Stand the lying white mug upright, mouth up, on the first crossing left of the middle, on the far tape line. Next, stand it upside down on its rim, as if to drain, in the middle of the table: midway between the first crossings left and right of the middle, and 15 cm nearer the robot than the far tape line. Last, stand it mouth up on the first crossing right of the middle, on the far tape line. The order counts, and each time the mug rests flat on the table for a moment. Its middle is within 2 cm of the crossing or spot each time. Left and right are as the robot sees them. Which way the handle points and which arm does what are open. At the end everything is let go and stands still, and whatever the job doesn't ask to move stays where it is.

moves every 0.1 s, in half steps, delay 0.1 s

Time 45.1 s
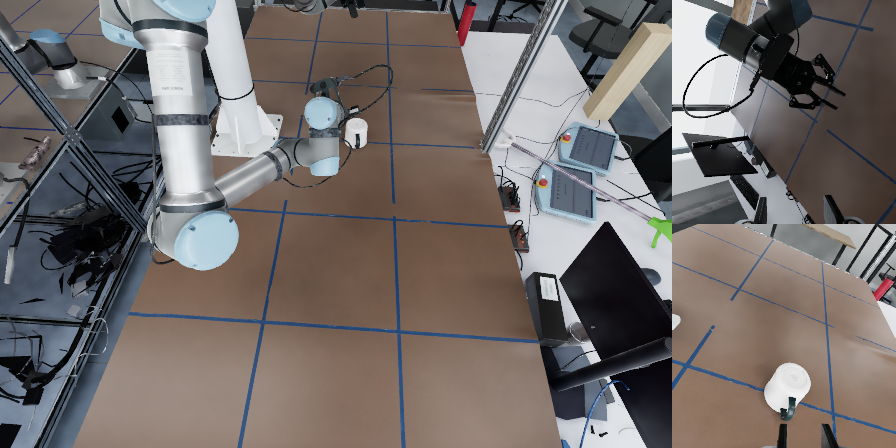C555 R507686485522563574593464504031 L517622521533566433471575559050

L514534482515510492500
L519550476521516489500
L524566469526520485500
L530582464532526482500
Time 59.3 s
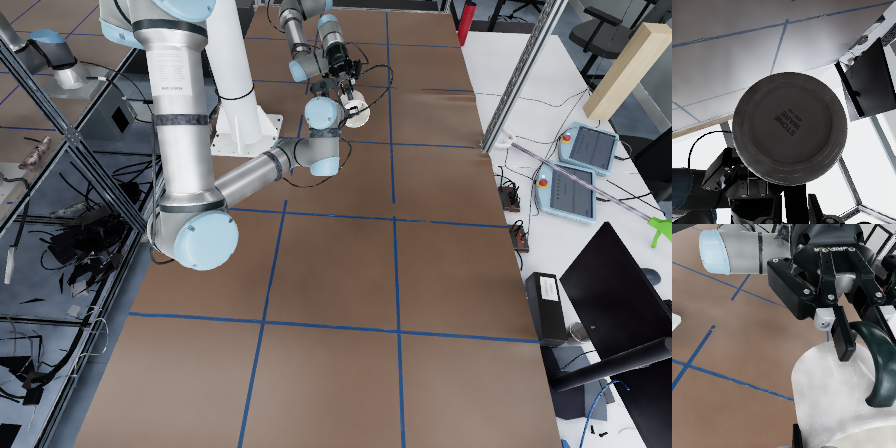C555 R507686485521564574593464504010 L510666493521516403592465514040

R500500500500500500490 L498500504500500502510
R500500500500500500490 L492490517
L486478530
L474456554
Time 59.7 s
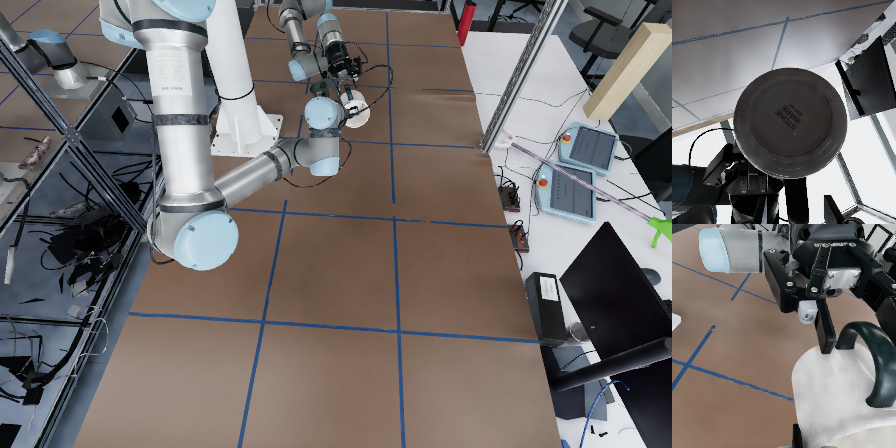C555 R507686485521564574593464504010 L509665493520516403593465514050

L464438571
L463434575
L464436571
L474454554
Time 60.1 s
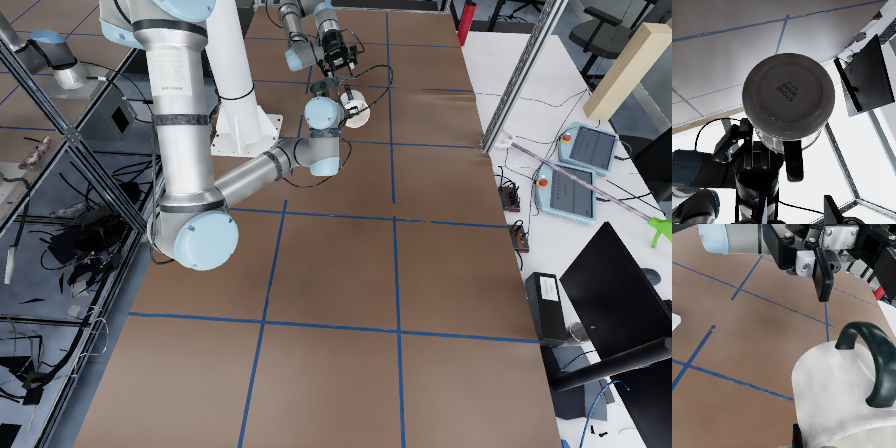C555 R507686485521564574593464504010 L506658500520516403593465514050

L482472534
L490486519
L495496511
L499502506
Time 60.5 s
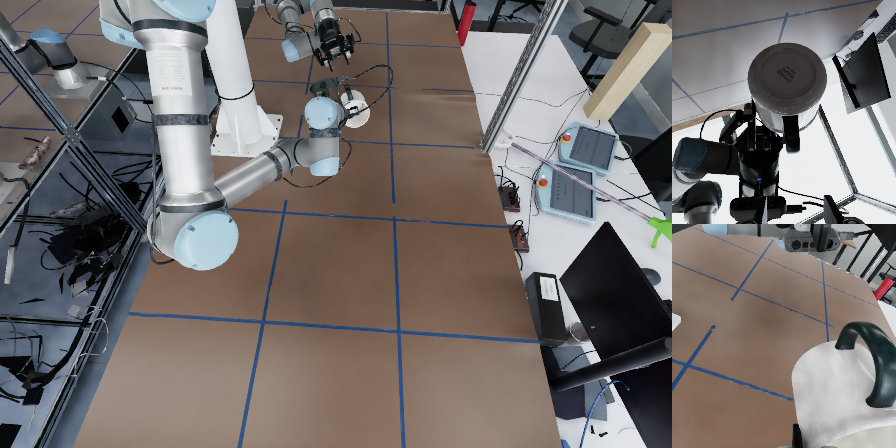C555 R507686485521564574593464504010 L503653505520516403593465514050

L500504504
L500506502
L500504500
hold
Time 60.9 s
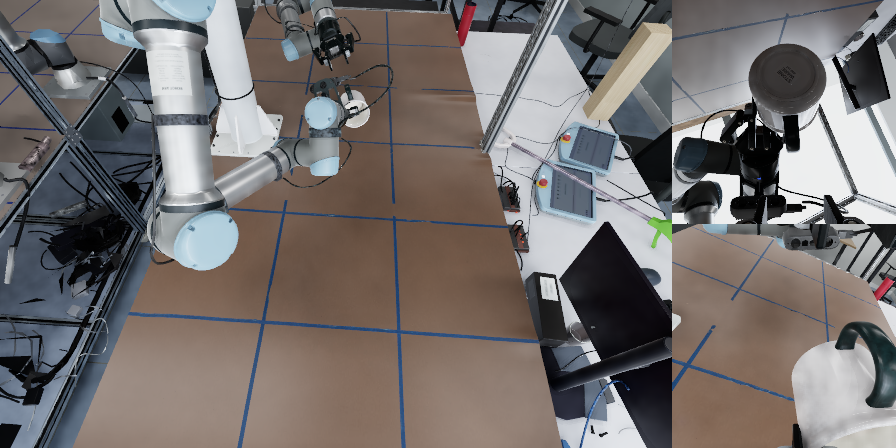C555 R507686485521564574593464504010 L503653506520516403593465514050

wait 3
R506506497498502498490
R525522489491502491490
R551548476480506484490
R581580456465506474490
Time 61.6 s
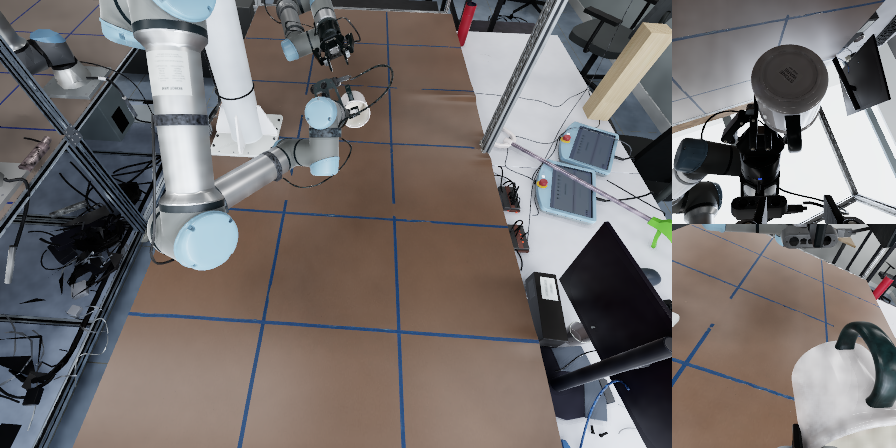C555 R509687484523565573593462504010 L503654506520517404593465514050

R609610432448508468490
R629634404431506460490
R642652372414502458490
R642662342398496458490
